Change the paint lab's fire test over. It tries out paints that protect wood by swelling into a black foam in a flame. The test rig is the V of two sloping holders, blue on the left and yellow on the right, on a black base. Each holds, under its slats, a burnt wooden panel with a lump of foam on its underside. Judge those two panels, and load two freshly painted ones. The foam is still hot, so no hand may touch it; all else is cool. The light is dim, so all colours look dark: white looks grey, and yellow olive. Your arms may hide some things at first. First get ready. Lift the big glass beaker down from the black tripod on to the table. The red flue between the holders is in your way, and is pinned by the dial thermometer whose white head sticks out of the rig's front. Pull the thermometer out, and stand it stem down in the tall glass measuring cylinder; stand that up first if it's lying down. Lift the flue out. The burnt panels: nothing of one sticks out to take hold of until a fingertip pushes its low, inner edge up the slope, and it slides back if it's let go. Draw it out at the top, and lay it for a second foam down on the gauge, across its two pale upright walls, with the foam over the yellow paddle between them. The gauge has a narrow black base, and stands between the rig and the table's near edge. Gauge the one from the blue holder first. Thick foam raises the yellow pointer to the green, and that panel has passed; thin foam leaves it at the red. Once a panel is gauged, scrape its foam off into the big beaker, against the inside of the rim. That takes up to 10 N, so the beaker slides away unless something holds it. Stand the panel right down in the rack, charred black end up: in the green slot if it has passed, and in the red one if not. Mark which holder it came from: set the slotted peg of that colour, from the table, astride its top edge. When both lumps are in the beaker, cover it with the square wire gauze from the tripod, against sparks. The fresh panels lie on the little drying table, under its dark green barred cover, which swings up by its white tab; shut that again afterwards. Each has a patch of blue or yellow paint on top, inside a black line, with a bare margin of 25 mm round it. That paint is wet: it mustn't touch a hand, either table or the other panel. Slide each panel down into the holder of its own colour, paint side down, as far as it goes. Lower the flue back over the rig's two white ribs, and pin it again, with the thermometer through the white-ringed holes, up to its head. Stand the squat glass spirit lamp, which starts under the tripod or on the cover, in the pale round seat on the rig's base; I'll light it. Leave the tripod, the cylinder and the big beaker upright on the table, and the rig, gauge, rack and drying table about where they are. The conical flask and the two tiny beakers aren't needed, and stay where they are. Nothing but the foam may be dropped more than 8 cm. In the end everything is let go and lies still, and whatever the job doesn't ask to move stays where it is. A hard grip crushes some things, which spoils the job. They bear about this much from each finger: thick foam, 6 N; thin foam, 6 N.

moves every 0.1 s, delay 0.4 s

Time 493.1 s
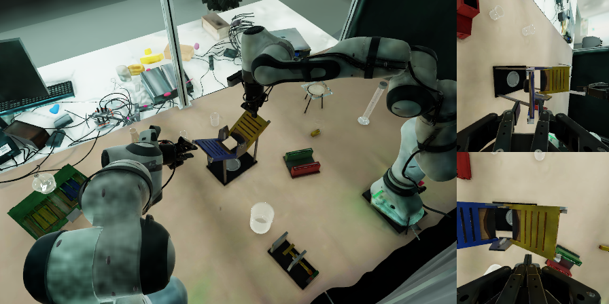C553 R526716454504600491574503568000e630634408 L468721415563557552545418536035e450619283

R473539492500503502500
R477535494499503502500
R479531495499503502500
R480528495499503502500
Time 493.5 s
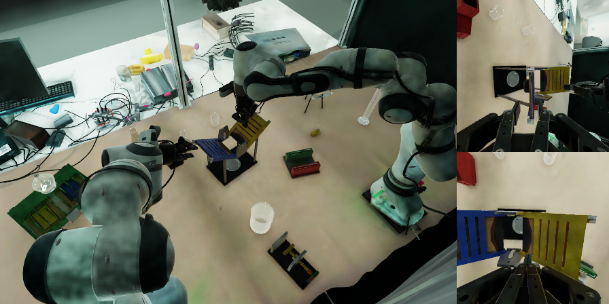C553 R517727450500600495575503567000e624637406 L468721415563557552544418536035e450619283

R482527495
R483525495
R485523496
R485521497499502500500
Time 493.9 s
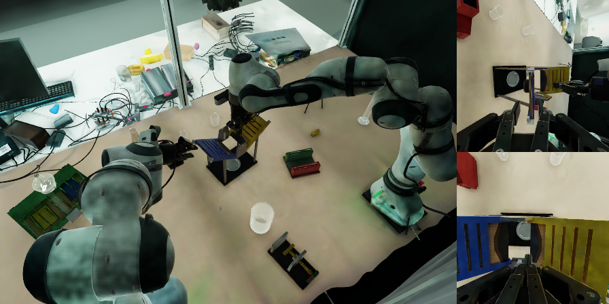C553 R512735448498600497575504566000e620641405 L468721415563557552544418536035e450619283

R485520497
R485520497499502501500
R485520497
R487518498
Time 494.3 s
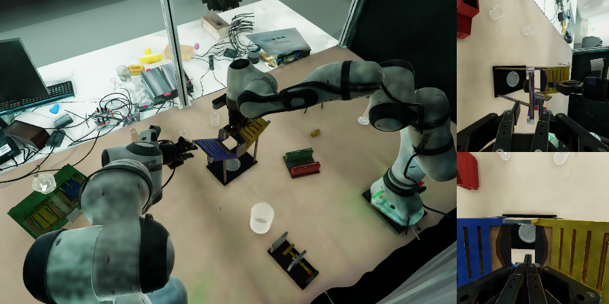C553 R509739447497600497576504565000e619642405 L468721415563557552544418536035e450619283

R490516499
R491514499
R491513499
R491512499
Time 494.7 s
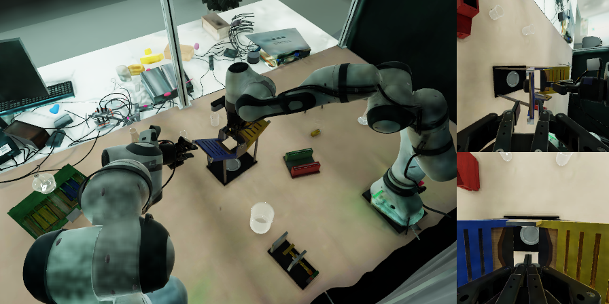C553 R508741446496600498576504565000e617644404 L468721415563557552544418536035e450619283

R491512499
R493512501
R495509502
R497505503
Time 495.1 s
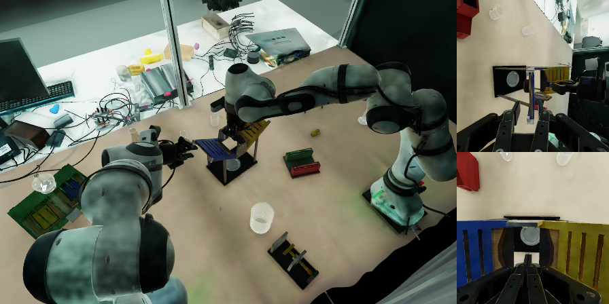C553 R507742446496600498576504565000e617644404 L468721415563557552544418536035e450619283

R499500502
R500497500
R502496498
R503497497
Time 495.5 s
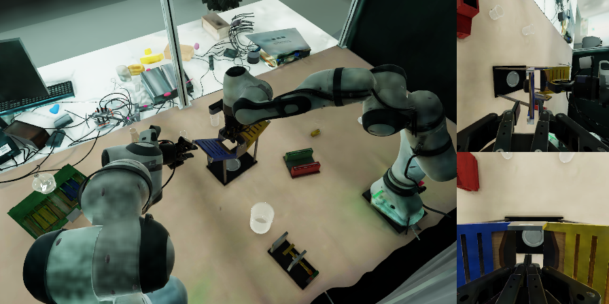C553 R505745445496600497577505564000e615646404 L468721415563557552544418536035e450619283

R504498497
R505499497
R504499498
R504498499
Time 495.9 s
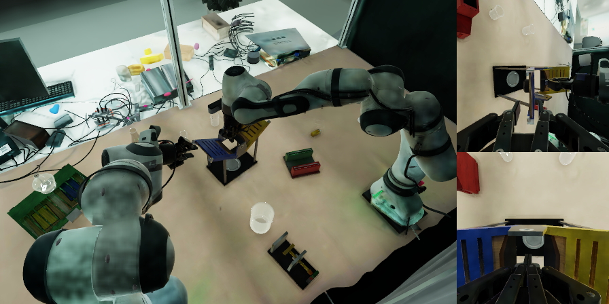C553 R504745446495600497577505564000e614647405 L468721415563557552544418536035e450619283

R503498499
R502498499
R502498499
R502499500
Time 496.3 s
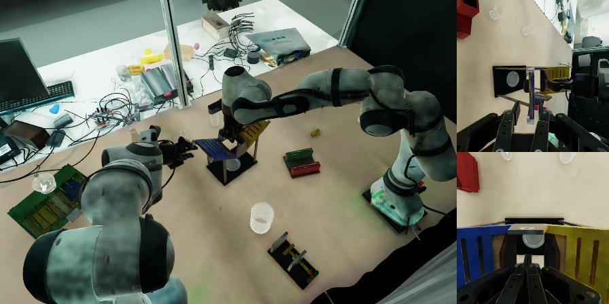C553 R504745446496600497577505564000e614647405 L468721415563557552544418536035e450619283

R502500500
R502500500
R502501500
R502501500
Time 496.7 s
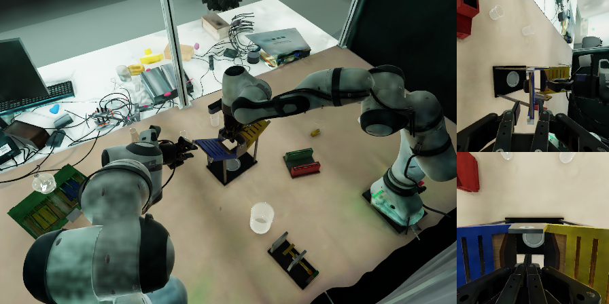C553 R505745446496600497577505564000e614647405 L468721415563557552544418536035e450619283

R502515500 L506506505
R501529499 L512512510
R499541499 L519517516
R494548500 L524521520
R492539503 L520516519
R491527504 L514511515
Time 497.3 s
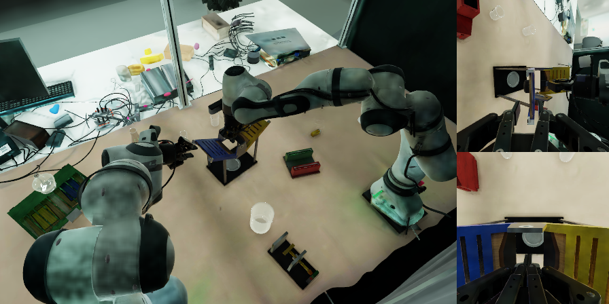C553 R505746445497600496577505564000e614647405 L468721416563558552545418536035e450619284

R490514505501499503500 L507506512
R490506505501499503500 L504503509
R490504505501499503500 L504501508
R490504505501499503500 L504501507
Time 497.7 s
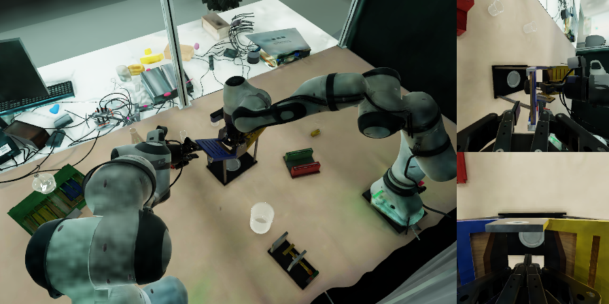C553 R507756444499600495577504563000e613649404 L473726418562559551546419537035e448620288

R492504504 L504501505
R494505503 L504502503
R496504502 L502501502
R493498498500500501500
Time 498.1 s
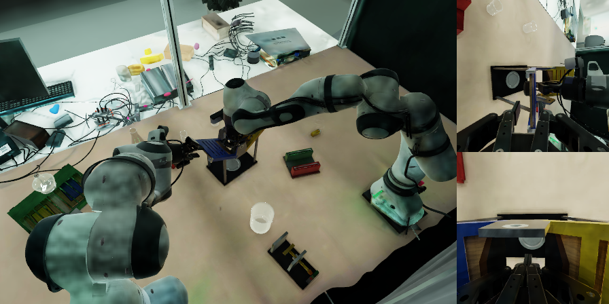C553 R506757444498600496577505563000e612650404 L473727420563558552545419537035e447620290

R489492494499500502500
R485487490498500503500
R484484488497500504500
R485484488497500503500
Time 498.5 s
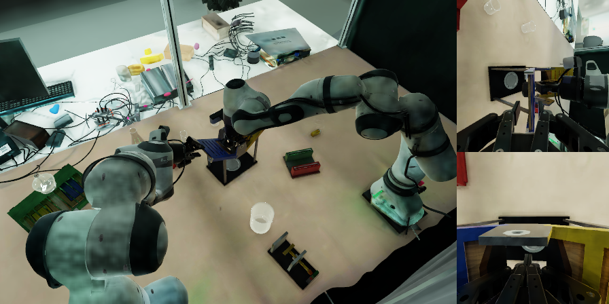C553 R505759445496600496577506564000e611651404 L474727421563557552544418536035e446621291

R488486490497500503500
R490487489497500502500
R493490491497500501500
R494490491
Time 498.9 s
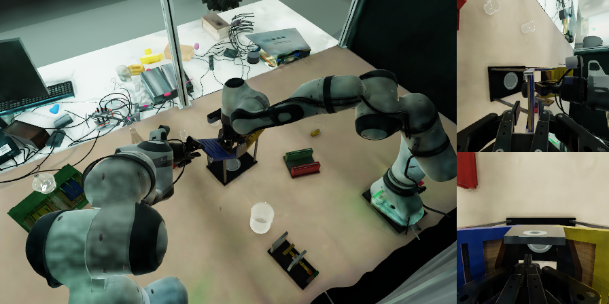C553 R501756443493600495577509564000e611651404 L474727421563557552544418536035e446621291

R494490490497500501500
R494489489497500501500
R494489489497500501500
R495490489
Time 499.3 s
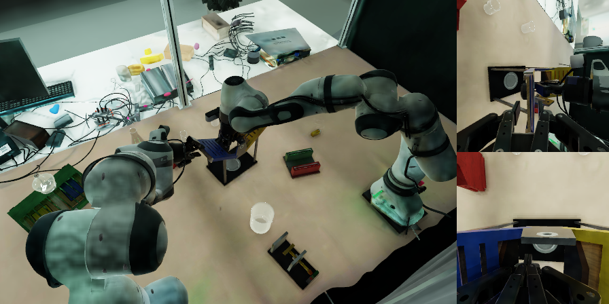C553 R499754441490599493576512563000e611651404 L474727421563557552544418536035e446621291

R497491491
R499493492
R500494493
R500494494
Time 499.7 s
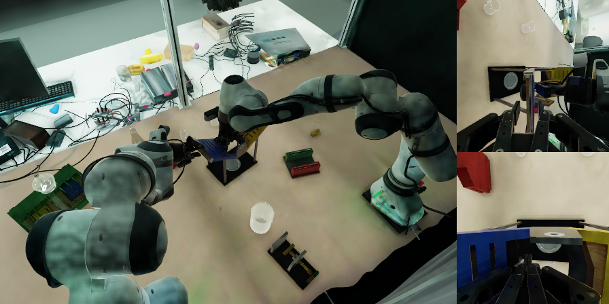C553 R497752440488599492576514563000e611651405 L474727421563557552544418536035e446621291

R501495494
R501495494
R501495494
R502496495
R502497497
R502499499
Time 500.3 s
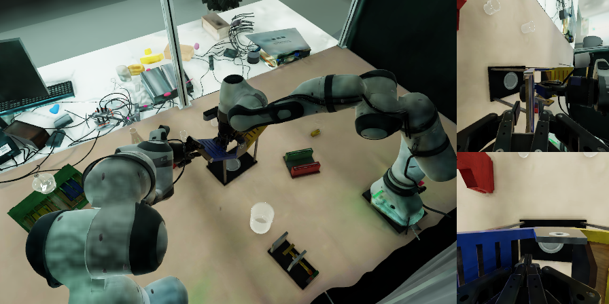C553 R496751439487599492576515563000e611651405 L474727421563557552544418536035e446621291

R502499500
hold
hold
hold
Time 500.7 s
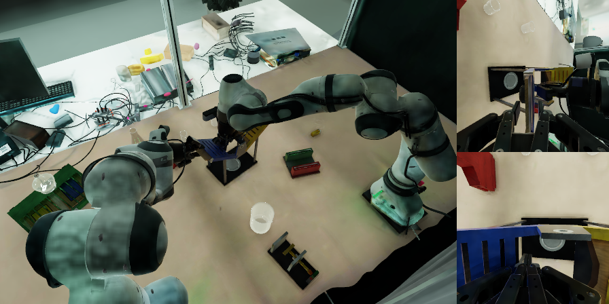C553 R496750438488599490576515564000e611651405 L474727421563557552544418536035e446621291

L500501499499500500466
L500501499499500500466
L500501499499500500469
L500501499499500500479
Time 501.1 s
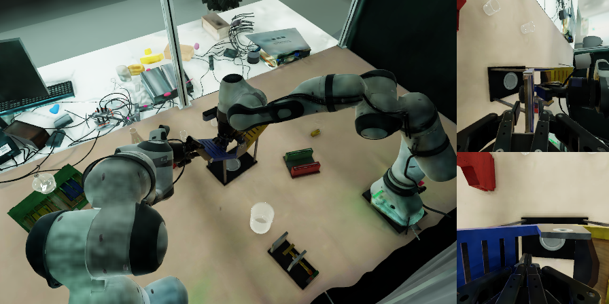C553 R496750438488599490576515563000e611651405 L474727421563557552544418536035e446621291

L500501499499500500490
L500500499499500500495
L500500499499500500495
L500500499499501500495
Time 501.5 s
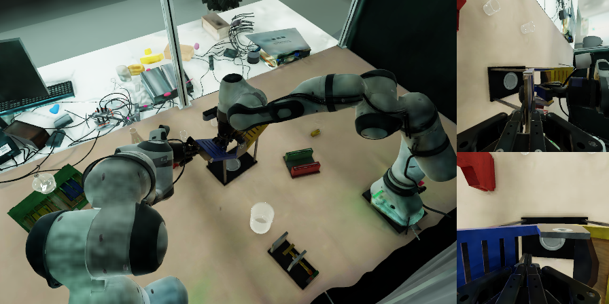C553 R496750438488599490576515563000e611651405 L474727421563557552545418536008e446621291

hold
hold
hold
hold
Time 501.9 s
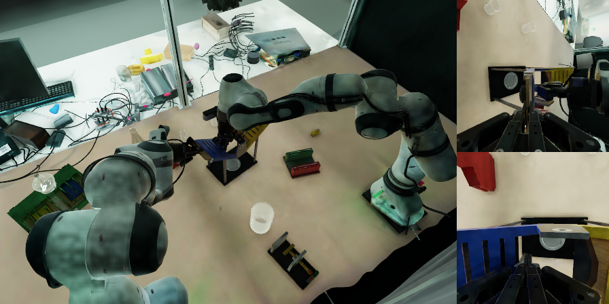C553 R496750438488599490576515563000e611651405 L474727421563558552544418537006e446621291

hold
hold
hold
hold
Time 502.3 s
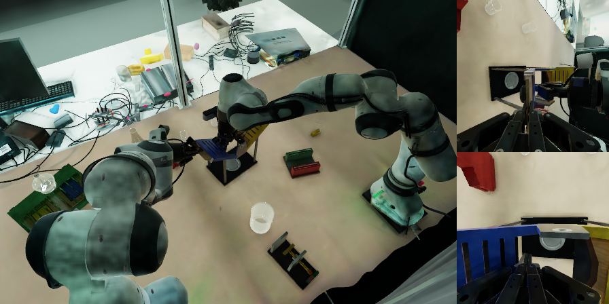C553 R496750438488599490576515563000e611651405 L474727421563558552545419537006e446621291

R506489505 L497496495
R512476510 L492491491
R513462511 L489488488
R513452511 L487486486
R512448509 L487486485
R509461507 L491489488
R510463505500502499540 L489488487
R511464504500505499540 L487486485
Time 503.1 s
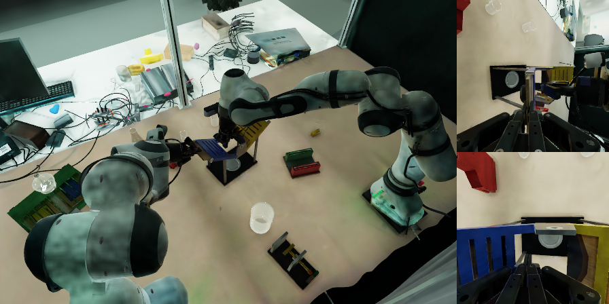C553 R497744439488599489577516562000e613648405 L472726419564558550545418537005e447620290

R512462504499507498540 L485484484
R516458502498511498540 L483482483
R520456500496514498540 L483481482
R521459499496515498540 L484482483
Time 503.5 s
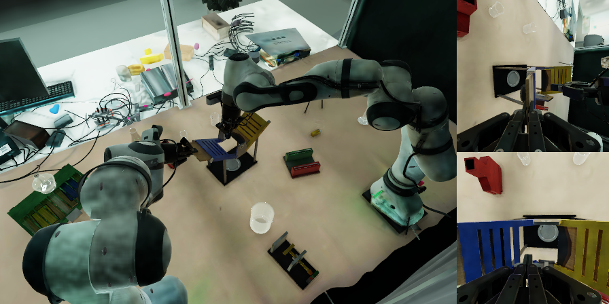C553 R500730440487598488577518562007e618643406 L469723416564558550545418537005e449620285

R524459496495516498540 L483481483
R525460494495517498540 L483481483
R524463493495517498532 L484481484
R526463492493518499523 L483480484
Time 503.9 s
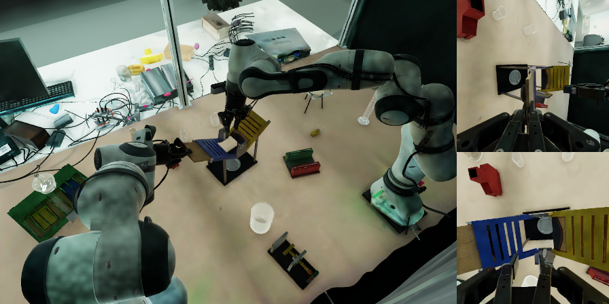C553 R504718440487598484583519552042e623638407 L464719412564558550545419537005e451619280

R528463492492518499515 L483479484
R525469493493516499506 L485481486
R528472491491517499500 L483479484
R530476490489519499500 L481477483
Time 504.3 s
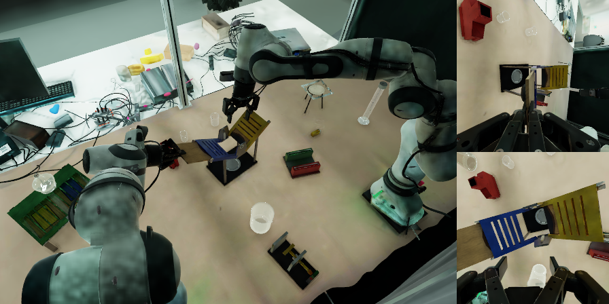C553 R511706439486597480591521537078e631633407 L459714408564558550545419537006e454619275

R533486488485520499500 L479475481
R535494487482519499500 L477473480
R534506486481518500500 L496470480501501503495
R532516487481516501500 L514469480499504505495
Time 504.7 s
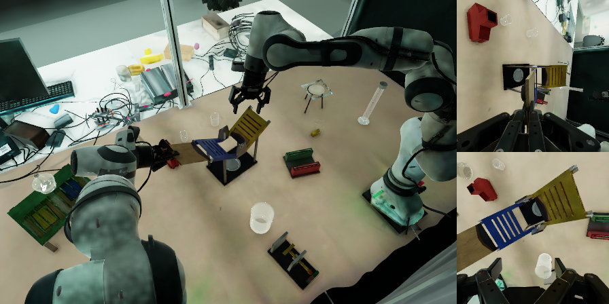C553 R518696437483595476596522520088e640627408 L454710403564559550545419537006e456619270

R524517490484514502500 L525471484499504506495
R520523492485512503500 L533471485498505507495
R517526493485512504500 L538472486498506508495
R517529495484512504500 L542472485497507509495
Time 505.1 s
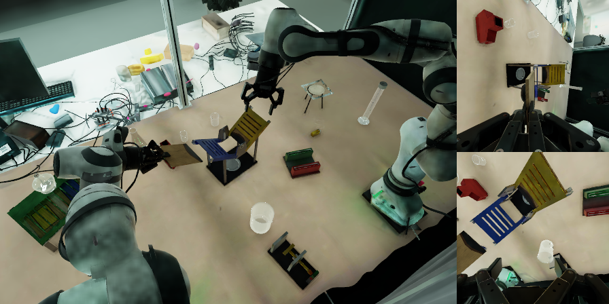C553 R529694434481591464598520500088e651623409 L448704397564560549546420538006e459620265

R511522499488509504500 L532477491499505507495
R512523501488509505500 L532475493499505507495
R511524501488509505500 L534473493498506507495
R514528501486510506500 L539470492497507508495
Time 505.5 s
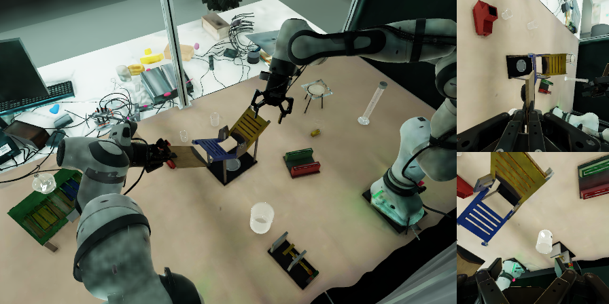C553 R537702430477585452597519487088e658621411 L457697391562566542554425538006e465623257

R510522504490508505500 L532474496499506506495
R511523505490509505500 L534473496499506506495
R511524504489510505500 L536473494498507506495
R513528503487511505500 L541471492497508507495
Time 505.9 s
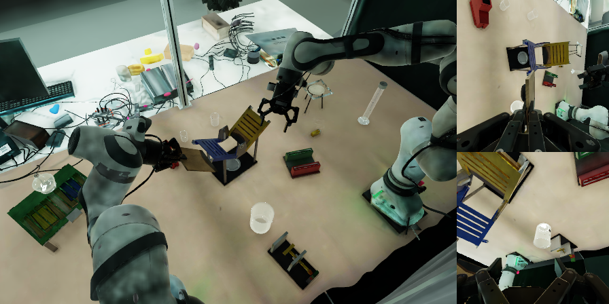C553 R543710427473577442596516478088e661621412 L466693386559573535562431538006e470626251

R509521507491509504500 L533474496499507505495
R510525508490510504500 L535477496500507503495
R510527508489510504500 L536481493500507502495
R512532507487511504500 L539483492499508502495
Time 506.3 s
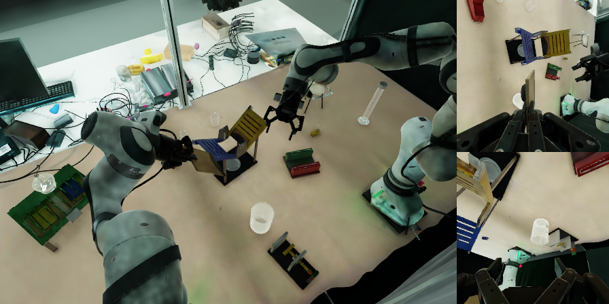C553 R549719425469569435594514470088e662621413 L475687382556578528569438537006e473628247

R516537508486511503500 L541488490500508501495
R517540509485511503500 L542492489500508499495
R516539510485511503500 L539496488501508497495
R515540510485511503500 L538503487502508494495
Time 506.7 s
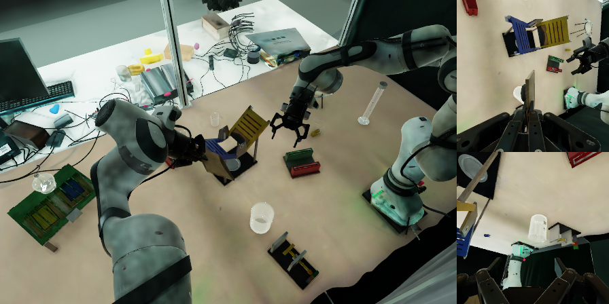C553 R555726423463560429592512462088e662621414 L484683378553582522574442534006e474629245

R515542511486511502500 L538510486503507491495
R514542512487511502500e453521517 L537515486504507489495
R507532515492508501500e464517515 L535523486506507486495
R499520517496506501500 L533528487507506485495
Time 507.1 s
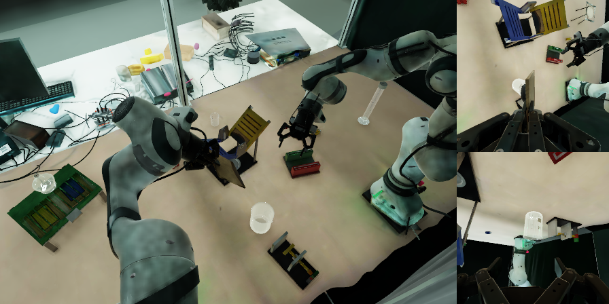C553 R563737420456546423588506453088e656622415 L493683373553583516578445530005e474630242

R493509517499504502500 L530532488508505484495
R489503516501504502500 L522522494508503488495
R488502516502503502500 L521522494509502488495
R489503516502503501500 L523523494509502486495
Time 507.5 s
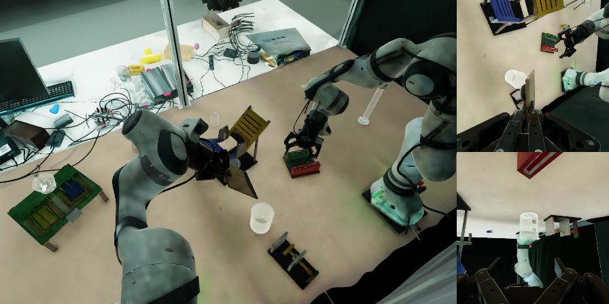C553 R569747418450535421584499446088e646626418 L502689366561578510574438527005e472631239

R491504515502502501500 L526527491509503484495
R494505511 L521522494508502488495
R496505507 L520524494508502488495
R498504502 L522526495508502487495
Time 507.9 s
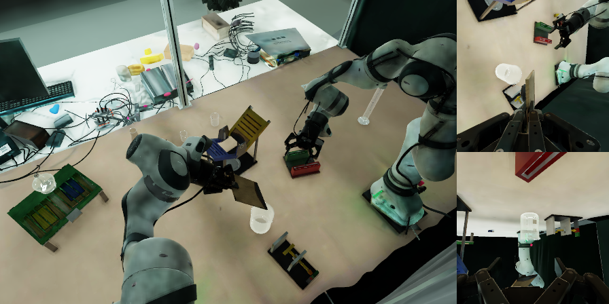C553 R569747419448533421583499445088e644627419 L508699361571570509567429523005e470631236

L526531493508503485495
L521525497507502488495
R501498498 L521527496506502488495
R501497499 L522529496506502487495
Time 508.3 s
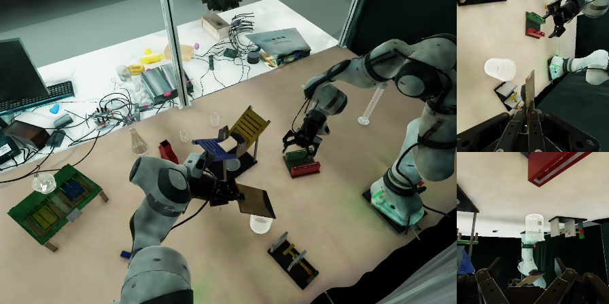C553 R567748423447534423582500443088e643628420 L513707356579561508559421518005e468631235

R501497499 L525534494507502485495
R501498499 L521528497506501488495
R501498500 L521530497505501488495
R501498500 L523531496505502487495
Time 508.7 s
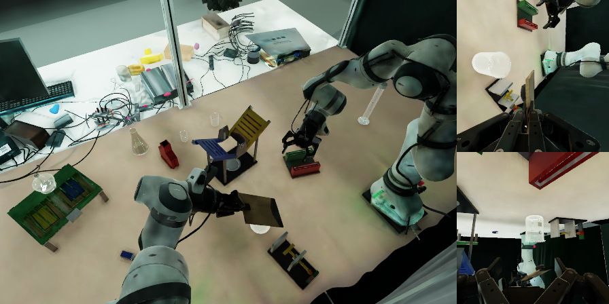C553 R567749423447534422583500444088e642628420 L518716351586550507549414514005e465629238

R501498500 L526535493505502486495
L523528496504502488495
L524529495504502487495
L525530495505502485495
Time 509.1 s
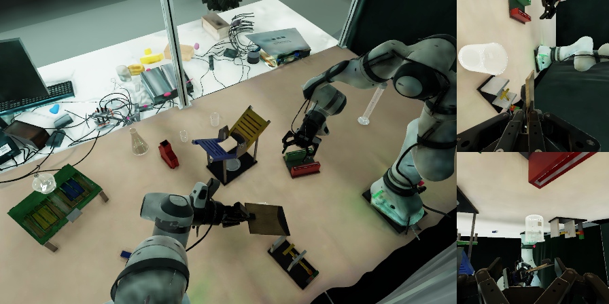C553 R567749422447534422583500444088e642628420 L522725347592540506539408510005e462625247

L527532495505502484495
L523527499504501486495
L522524504503500487495
L521520507503499488495
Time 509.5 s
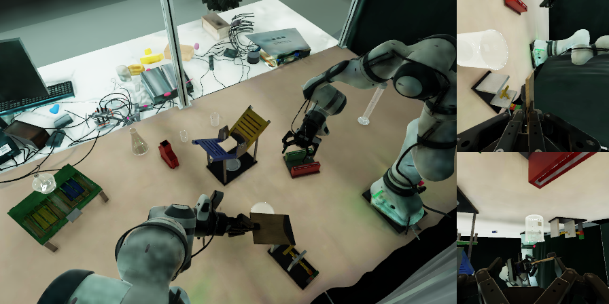C553 R567749422447534422583500444088e642628420 L527734342595530503530405506005e459620264

L520518508503499489495
L518517508503498490495
R502500498 L516515508503498491495
R502501498 L513513509503498492495
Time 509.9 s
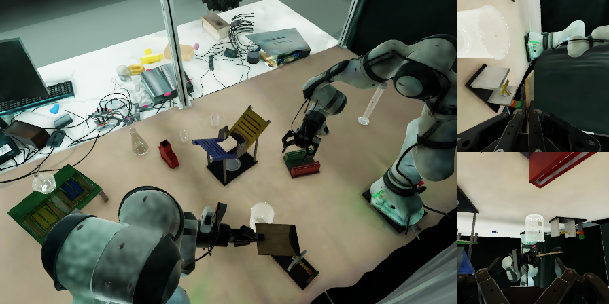C553 R567749423447534422583500444088e642628420 L531743336598520499520402504005e453620286

R502501498 L511511509503498494495
R501501498 L510510509503498494495
R501500499 L509510507503499495495
L508510506503499495495
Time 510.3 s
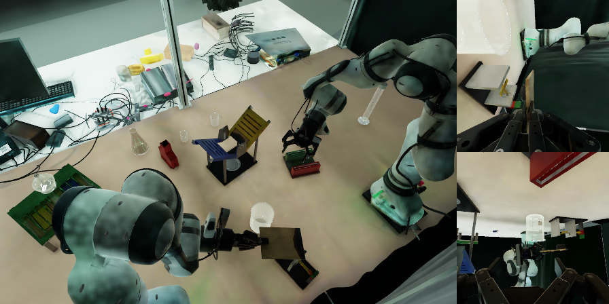C553 R567748423447534422583501444088e643628420 L535747335599512498513401503005e448624302

L507508506503499496495
L506506507503499497495
L505504508503499498495
L504502508503499499495
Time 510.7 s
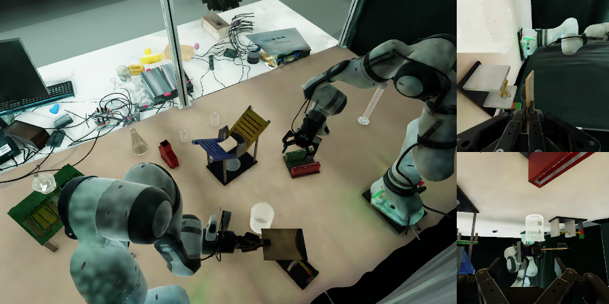C553 R567748423447534422583500444088e643628420 L537750334600508498508400503005e446628311

L503502508503499499495
L503502507503499499495
L503502506
L503502504
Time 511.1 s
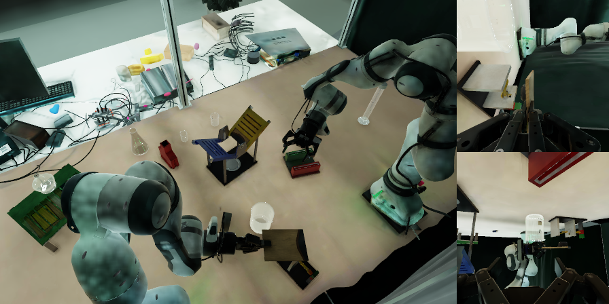C553 R567748422447534422583500444088e643628420 L538751334600506498506400503005e444630315

L502502502
L501501501
hold
hold
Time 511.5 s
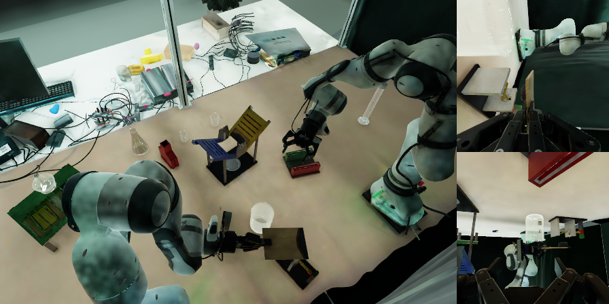C553 R567748422447534422583500444088e643628420 L538751336600506498506400500005e444631316

hold
hold
hold
hold
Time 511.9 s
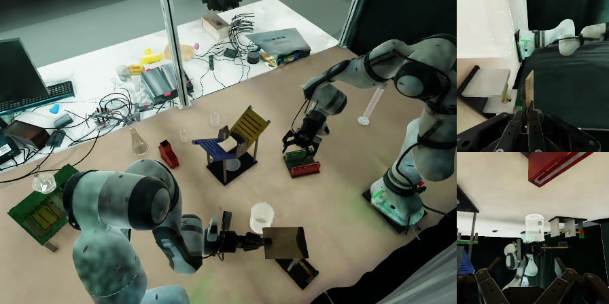C553 R567748422447534422583500444088e643628420 L538751336600505499505400500005e444632317

hold
L500509501
L501517501
L501523500500501500495
L502521500
L502523499
L502522499
